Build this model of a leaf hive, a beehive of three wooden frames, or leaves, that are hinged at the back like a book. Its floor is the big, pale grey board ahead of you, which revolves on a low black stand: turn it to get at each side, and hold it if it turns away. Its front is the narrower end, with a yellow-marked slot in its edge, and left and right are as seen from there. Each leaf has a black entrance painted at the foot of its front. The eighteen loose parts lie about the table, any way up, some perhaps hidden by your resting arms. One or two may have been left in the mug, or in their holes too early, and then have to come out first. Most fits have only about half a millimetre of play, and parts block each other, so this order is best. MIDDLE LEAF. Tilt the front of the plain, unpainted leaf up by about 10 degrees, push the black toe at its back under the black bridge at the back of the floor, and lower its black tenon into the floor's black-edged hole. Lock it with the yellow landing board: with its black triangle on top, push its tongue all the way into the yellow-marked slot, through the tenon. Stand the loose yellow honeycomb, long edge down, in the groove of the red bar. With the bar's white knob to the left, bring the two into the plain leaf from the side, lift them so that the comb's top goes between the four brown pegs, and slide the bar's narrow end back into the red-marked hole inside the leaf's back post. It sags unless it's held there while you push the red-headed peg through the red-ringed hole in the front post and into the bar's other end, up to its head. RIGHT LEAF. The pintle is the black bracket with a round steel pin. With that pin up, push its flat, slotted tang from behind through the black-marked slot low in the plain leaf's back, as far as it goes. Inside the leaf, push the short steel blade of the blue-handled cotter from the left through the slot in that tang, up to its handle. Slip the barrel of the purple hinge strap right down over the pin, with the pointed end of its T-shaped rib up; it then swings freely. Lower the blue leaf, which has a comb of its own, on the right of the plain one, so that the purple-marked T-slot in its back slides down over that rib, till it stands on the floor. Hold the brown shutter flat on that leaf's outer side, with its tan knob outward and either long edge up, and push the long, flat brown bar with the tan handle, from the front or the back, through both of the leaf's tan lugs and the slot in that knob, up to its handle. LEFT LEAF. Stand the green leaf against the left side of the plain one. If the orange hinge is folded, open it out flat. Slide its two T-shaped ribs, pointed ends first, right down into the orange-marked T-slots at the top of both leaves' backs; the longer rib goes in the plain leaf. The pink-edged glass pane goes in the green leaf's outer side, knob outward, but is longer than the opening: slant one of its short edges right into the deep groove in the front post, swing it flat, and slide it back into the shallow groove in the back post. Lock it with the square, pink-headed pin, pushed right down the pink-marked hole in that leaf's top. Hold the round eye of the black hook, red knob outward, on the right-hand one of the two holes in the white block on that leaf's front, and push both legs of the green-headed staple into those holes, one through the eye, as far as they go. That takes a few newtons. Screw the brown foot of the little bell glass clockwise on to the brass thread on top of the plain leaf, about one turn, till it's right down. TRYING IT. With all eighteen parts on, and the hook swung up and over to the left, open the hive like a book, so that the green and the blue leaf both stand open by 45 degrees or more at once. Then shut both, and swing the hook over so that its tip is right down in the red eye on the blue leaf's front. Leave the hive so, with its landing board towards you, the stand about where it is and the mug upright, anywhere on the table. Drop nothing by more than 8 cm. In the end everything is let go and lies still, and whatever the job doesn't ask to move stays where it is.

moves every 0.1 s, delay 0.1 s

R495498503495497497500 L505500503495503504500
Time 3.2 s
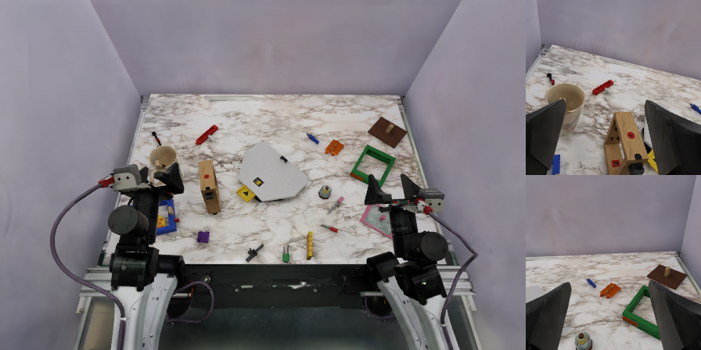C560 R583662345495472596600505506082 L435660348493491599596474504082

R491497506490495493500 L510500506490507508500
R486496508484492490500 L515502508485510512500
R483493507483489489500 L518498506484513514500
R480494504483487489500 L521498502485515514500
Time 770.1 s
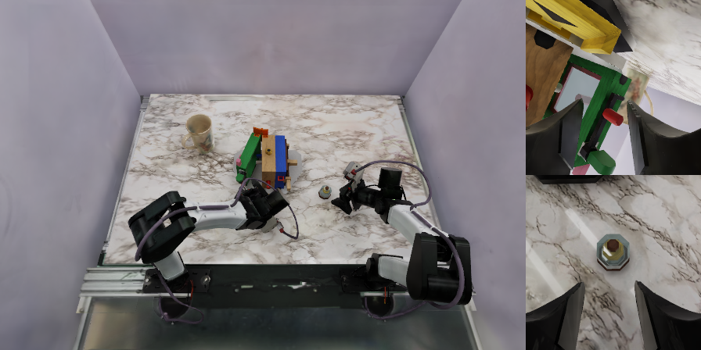C560 R564726360430551551559500581053 L489721365496566575422545456045

L509478499512497483500
L509479499512498483493
L509479499512498483500
L509478499512499483494
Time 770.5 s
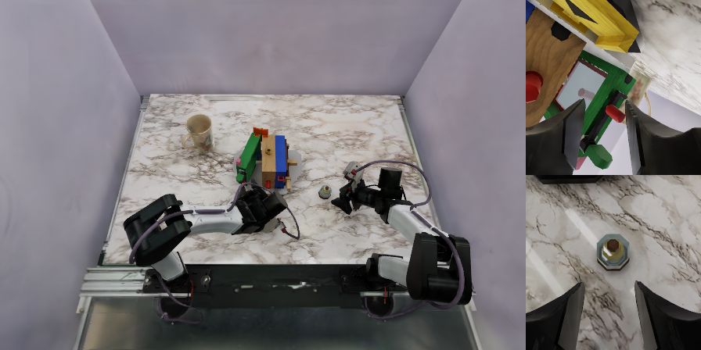C560 R564726360430551551559500581053 L490720364502562579427555459038

L509478498511499482500
L509477498511499482495
L510477499511500482500
L510478499511500481494
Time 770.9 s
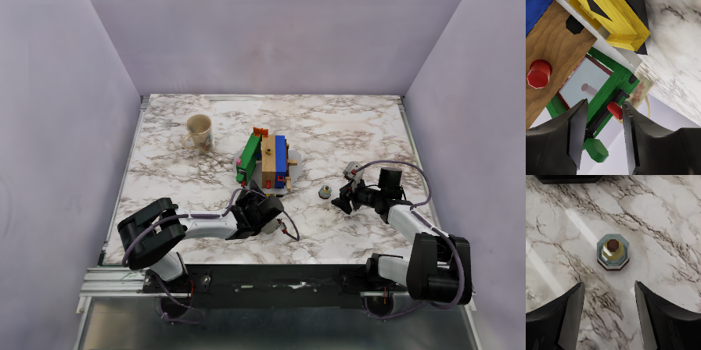C560 R564726360430551551559500581053 L491718363509556582433564463033

L510478498510501481500
L510477498509501481495
L511476499509500481500
L512476499508500481500
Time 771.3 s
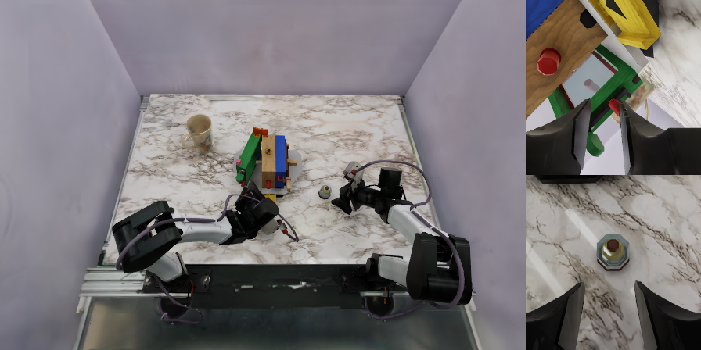C560 R564726360430551551559500581053 L492717362516550585440573468028

L512479498507499480500
L511479498506498480495
L510479498505498479495
L510478498505497479495
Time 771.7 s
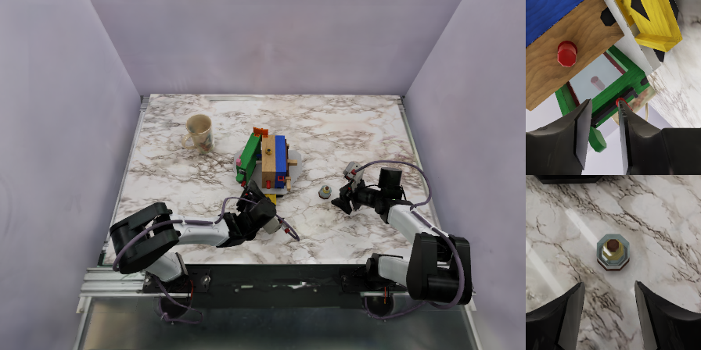C560 R564726360430551551559500581053 L493715362520545587448580470024

L509479497504497478500
L509480497504498478500
L508480497504498478500
L507480497504498479500
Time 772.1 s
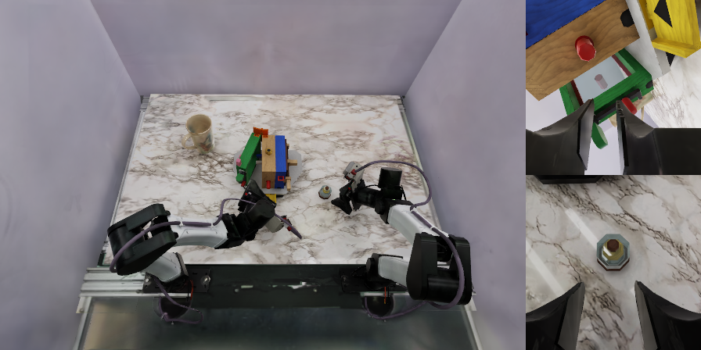C560 R564726360430551551559500581053 L493713362523541588458586471023

L509479497504499478500
L509478497504499478500
L509478497504500478500
L509480498503500481500
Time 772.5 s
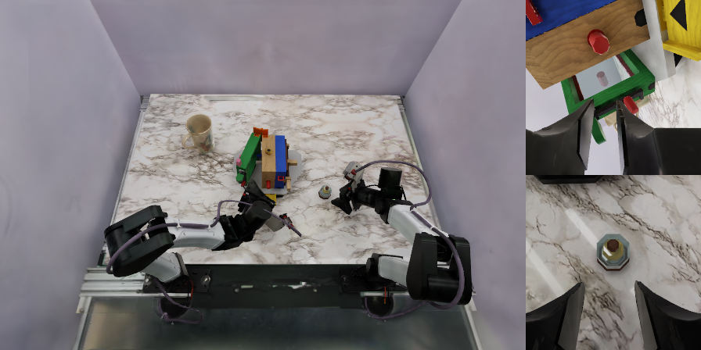C560 R564726360430551551559500581053 L494711361526537589469591472023

L509482498502501484500
L509485498502501487500
L508486498502501489500
L507487498502501490500
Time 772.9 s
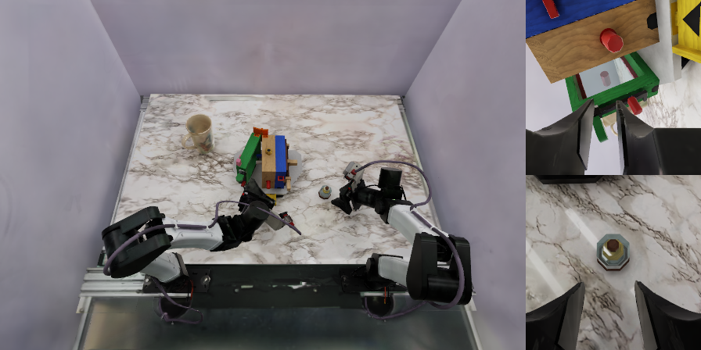C560 R564726360430551551559500581053 L494710361528534590474593473023

L507487498502501490500
L507489498501501492500
L506492498501500494500
L503496499
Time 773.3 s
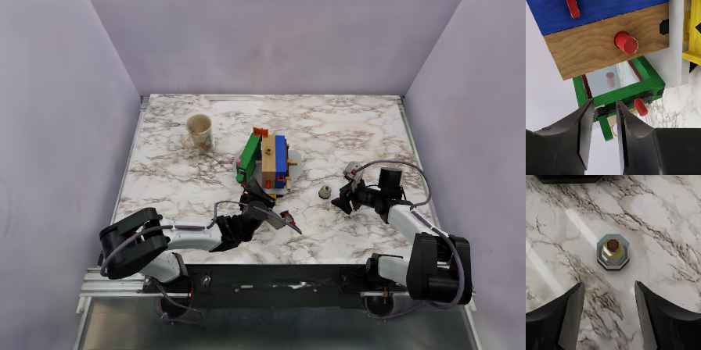C560 R564726360430551551559500581053 L495707361531531590481595474023

L502498500
hold
hold
L500499502
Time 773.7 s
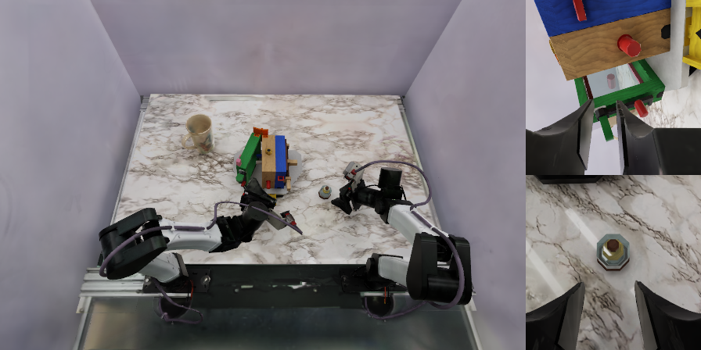C560 R564726360430551551559500581053 L496707361532531590482595474023

L500499502
L500498501
L500499501
hold
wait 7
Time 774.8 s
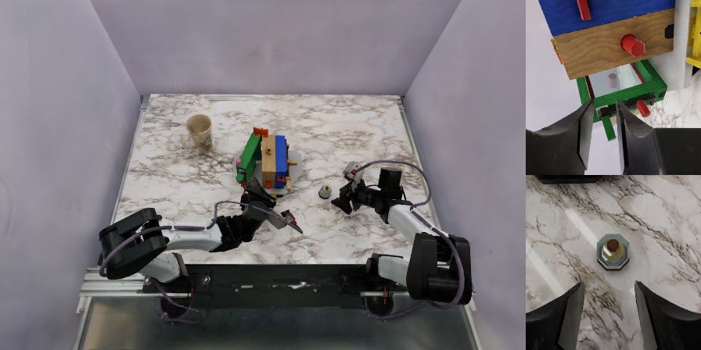C560 R564726360430551551559500581053 L496707361531530590482595474023

L497509494503499502492
L494516487506497502492
L487520486508495503493
L478523487508494504500
L468515499510493503500
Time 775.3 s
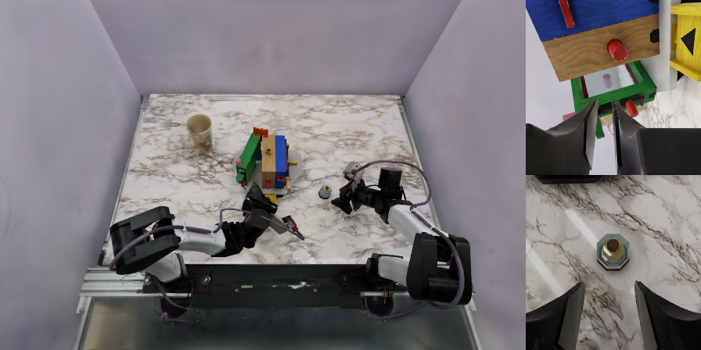C560 R564726360430551551559500581053 L495712357528527592479595478014

L463507507511492501500
L461504512512493500500
L460501514511493500500
L469497510509495500500
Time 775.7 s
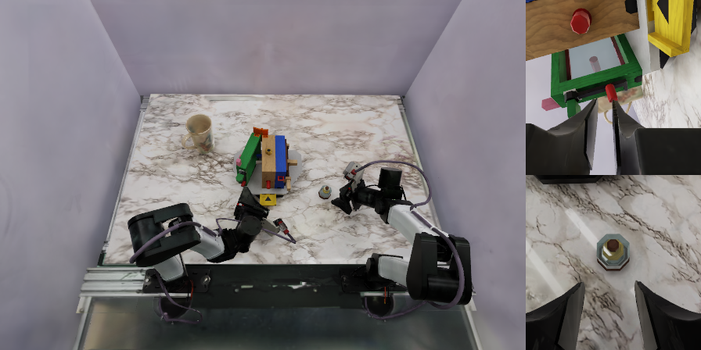C560 R564726360430551551559500581053 L486717360521520596478596485014

L476494509508497499500
L482494508507499499500
L482499508505499500500
L485501508503500502500
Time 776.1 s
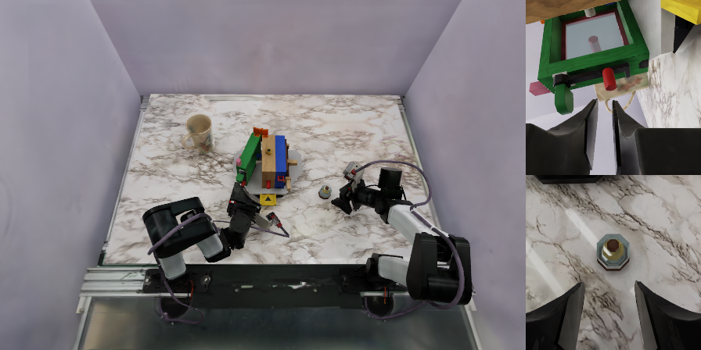C560 R564726360430551551559500581053 L480716363515513598479597490014

L491499507502502501500
L495499507501503501500
L497501505500504501500
L499502506500504502500
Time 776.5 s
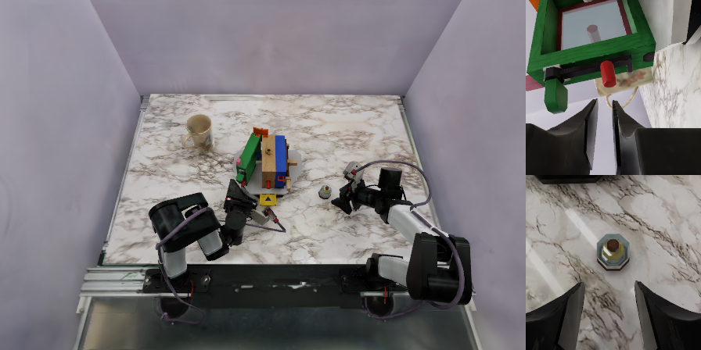C560 R564726360430551551559500581053 L477715365514511598480598492014

L501502507500504502500
L502502508499503502500
L503501506500503501500
L504500504500503500500
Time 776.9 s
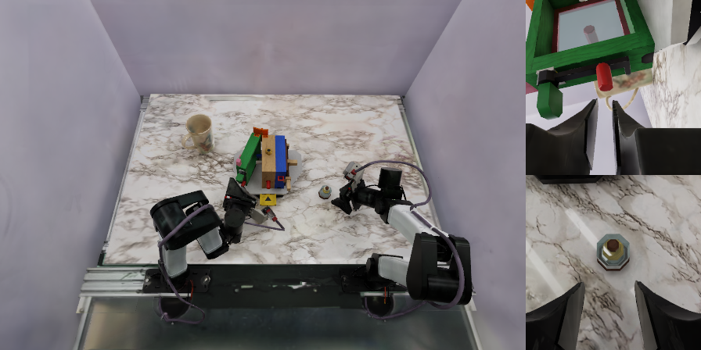C560 R564726360430551551559500581053 L478715367514511598480598493014

L502502502499503501500
L501502501499503501500
L501501501499503501500
L500501501499503501500
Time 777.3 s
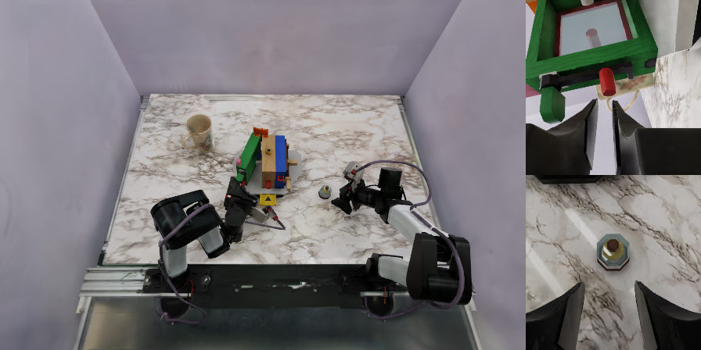C560 R564726360430551551559500581053 L478715367515511598480598493014

hold
hold
hold
L499501498
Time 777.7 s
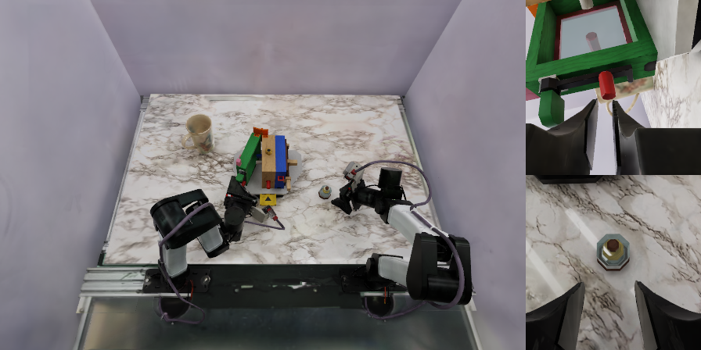C560 R564726360430551551559500581053 L479716368517511598479598492014

L498500498
L497500498
L497500499
L498500499
